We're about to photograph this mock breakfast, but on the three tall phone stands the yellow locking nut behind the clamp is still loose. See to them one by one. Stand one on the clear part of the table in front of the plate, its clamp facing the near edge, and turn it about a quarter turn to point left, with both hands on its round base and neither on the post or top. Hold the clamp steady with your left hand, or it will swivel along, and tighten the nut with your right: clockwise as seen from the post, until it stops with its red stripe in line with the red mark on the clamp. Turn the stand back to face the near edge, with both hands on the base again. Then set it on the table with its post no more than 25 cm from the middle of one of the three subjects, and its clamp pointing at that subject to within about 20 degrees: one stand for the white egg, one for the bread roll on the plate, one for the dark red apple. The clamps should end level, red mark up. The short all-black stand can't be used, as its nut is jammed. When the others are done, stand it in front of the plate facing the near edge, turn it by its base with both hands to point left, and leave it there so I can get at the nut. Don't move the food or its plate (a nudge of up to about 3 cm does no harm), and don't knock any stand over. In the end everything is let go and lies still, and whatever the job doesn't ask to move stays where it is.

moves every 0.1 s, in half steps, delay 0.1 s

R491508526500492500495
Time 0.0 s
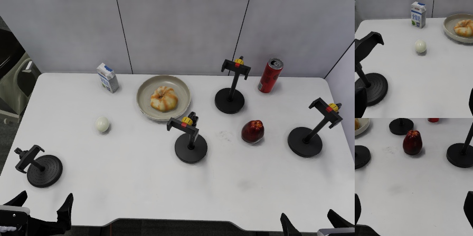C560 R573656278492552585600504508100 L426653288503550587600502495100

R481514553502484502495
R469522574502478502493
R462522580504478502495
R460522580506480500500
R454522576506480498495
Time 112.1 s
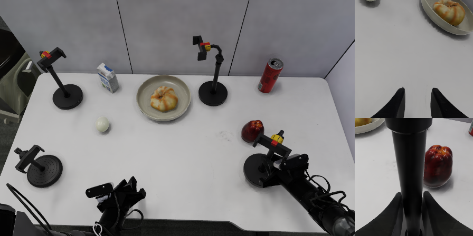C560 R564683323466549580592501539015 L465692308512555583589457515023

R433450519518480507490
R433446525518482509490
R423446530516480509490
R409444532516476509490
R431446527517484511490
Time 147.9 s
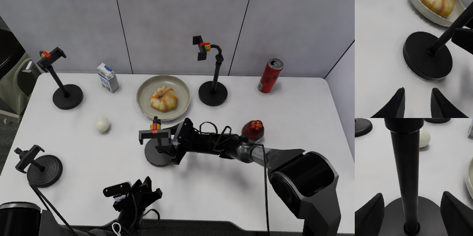C560 R485688340414541529532502595046 L475693308513555582589457515024

R488506503502498498462 L494496500
R490504502502500498480 L496496502
R492504502502500498485 L496496504
R492506502502500498485 L496496504
R494504502502500500485 L496498502
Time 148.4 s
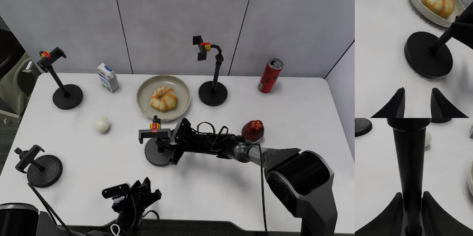C560 R484689340414541529532502595016 L475692308513555583589457515024

R498480500 L486502507500496504500
R504454498 L476504509500492504500
R524434495502508500490 L467506512498490506506
R540416490502516502490 L463508514498488506506
R539408488502516508490 L467506512498488506500
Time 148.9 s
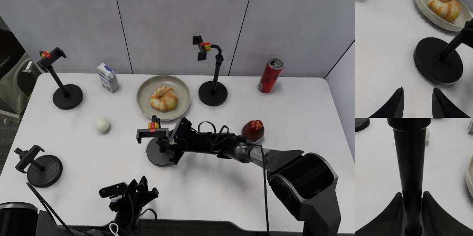C560 R486688339417546531535500594016 L471692309509555583590459518027

R549408488505522514490 L463506512498486506500
R560410489507528518490 L459508512498486506500
R562420491509528518490 L459508512498486506500
R570432493509530516490 L457508512498486506507
R574438492511532516490 L455506512498484506507
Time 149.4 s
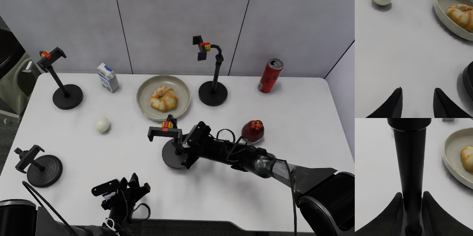C560 R500683336426550544551501586016 L464694311499556583589463526030

R566438493511530518490 L458506510498486506500
R566440495513532517490 L458506510498486506500
R570442497515532517490 L456506510498484506500
R562442499517530517490 L458506510498486506500
R566444499517532517490 L456506508498486508507
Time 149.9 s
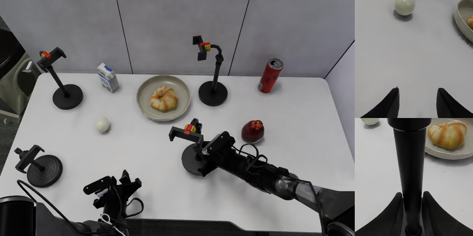C560 R517683331438551560570501572016 L455695313488557581588467536035

R570444499519534517490 L454506508498484508507
R564444501519530515490 L458506508498486508500
R566446505521532515490 L456506508498486508500
R570444505521536515490 L454508506496484508500
R564444507523532513490 L460508506496486508500
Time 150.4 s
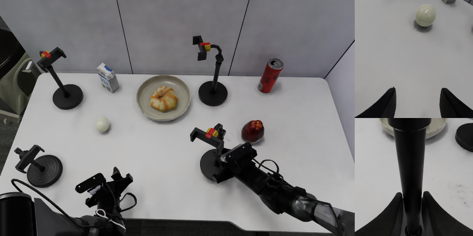C560 R532684327453552571584500555016 L447696315478557579585471544042

R568444509525534513490 L458508504496486508508
R575444510525538513490 L454508504496484510508
R565444513525534511490 L458508504496486508500
R573442517527538511490 L456508502496486510500
R581442516528540509490 L452508502496484510500
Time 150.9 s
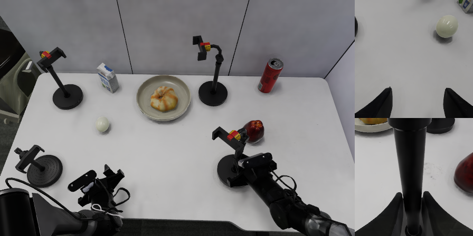C560 R546685323471553579594501534016 L439696316467557576581476553049

R569440519528534507490 L460508502496486508500
R577442520526538505490 L458508502496486508507
R585442522526542503490 L454508500496484510507
R573442523526536503490 L462508500496486508500
R579442524526540501490 L460506500496486508500
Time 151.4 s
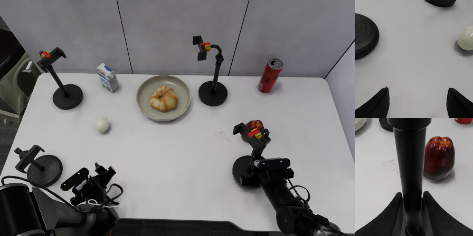C560 R560684322489552585599501512016 L430697317457556571576480562055

R589442526526544501490 L452506500496484510500
R573444527526536499490 L462506498496488508500
R579442528526540497490 L462506498496486508507
R587440528526546497490 L456506498494484510507
R600440531524552495490 L448506498495480512507
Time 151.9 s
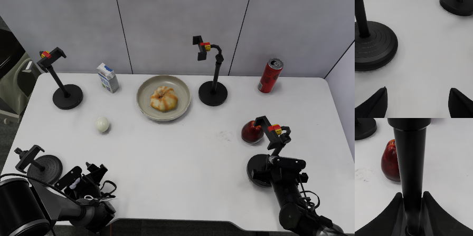C560 R572684323509551586599501489016 L422697317448555565570484570060

R608438533524556493490 L448506498495480512500
R608440533522556493490 L450506500496480510505
R606442531520558491490 L452506500496480508500
R606444529520558491490 L454506502496480508500
R603446525518556489490 L456506504496480508500
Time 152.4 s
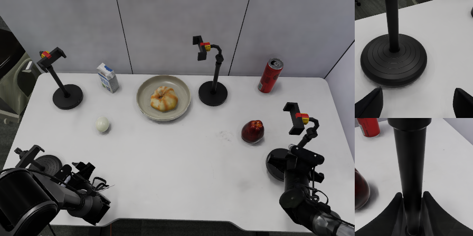C560 R589681327537550578590501456016 L411698315434553554559492580068

R579448518518540489490 L472504507498488506500
R571452515515536487490 L476504507498490506500
R567456515515534487490 L476504507498490506500
R569458515515536487490 L476504507498490506500
R559456511515528487490 L482504507498494504500
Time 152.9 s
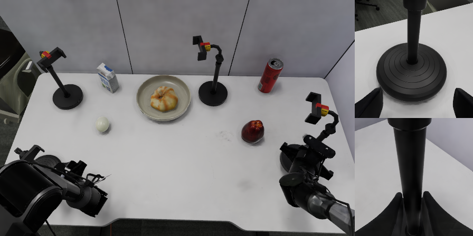C560 R601681329556549567576501436016 L404699314427551545550496586068

R546462508515522487490 L486504507498496502500
R538468508515518487490 L488504507498496502500
R536472508515516487490 L490504508
R534470508516514489490 L492506508498498502500
R533466510515512487490 L492506508498498502500
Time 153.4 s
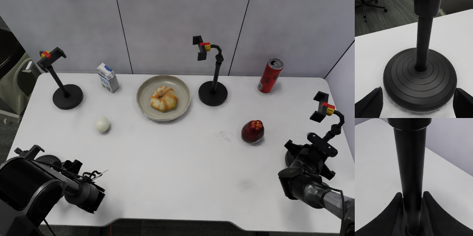C560 R606684329563550560570500428016 L400699314424550541546498589068

R533466512517512487490 L492504506500496502500
R533466512517512485490 L492504506
R529460513517510485490 L494504508
R527454511517508485490 L498504508
R525450511517506487490 L500502508
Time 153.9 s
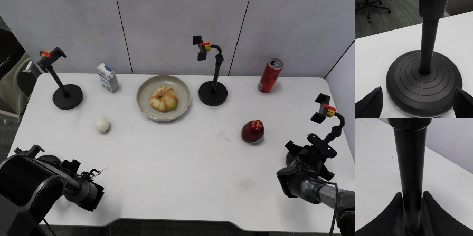C560 R607687330565550558567499426016 L399700314422549539545499590068

R523450511517506487490 L502502508
R523450511517506485490 L502502508
R521450511517506485490 L502502508
R520456507515506487490 L500502506
R516466503510504492490 L500502504
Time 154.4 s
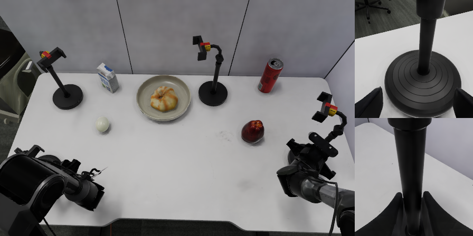C560 R609684331567546559566500425016 L399700315422549539545499589068

R510480502506504496490
R504490500
hold
hold
hold
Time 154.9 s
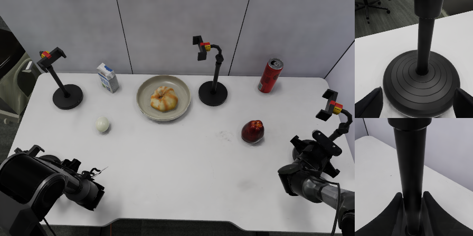C560 R611680331569542559564501423016 L399700315422549540545499589068

hold
R498516500
R500532500
R500540500
R498544500
R500542496
R500536496
R502532494
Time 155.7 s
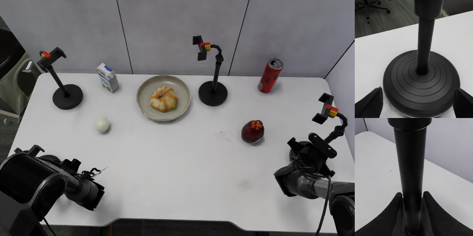C560 R610686332569542559564502423016 L399700315422549540545499589068

R502530494
R504524492498500498537
R504518492498500498537
R502518490494500498528
R497536486488498507508
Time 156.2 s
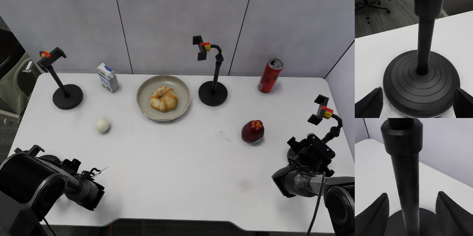C560 R611685333571535561564503423047 L399700315422549540545499589068

R495542484484498509500
R493544482484498509500
R493542482486500509500
R495536484488500507500 L481502515498506502500
R497524488492500504500 L461502528498512502500
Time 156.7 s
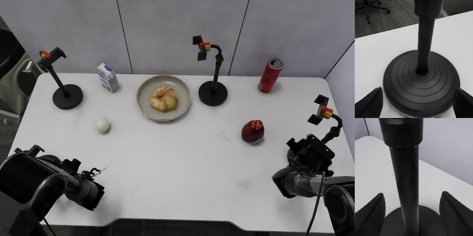C560 R611687333570538561565502424051 L398700315422549540545499589068

R500512494 L452504534498512500500
R500504496 L452508534498512500500
L459512526498508498484
L467514520496506496484
L482512511498502496460
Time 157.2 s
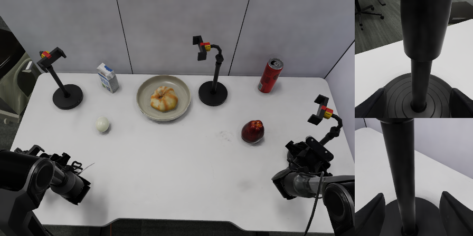C560 R611690332569541560565501424051 L388700322424547544550500587057

L494510506498502496460
L502508502498502496462
L504506502498502496482
L504506500498500496484
L504506500498500496483
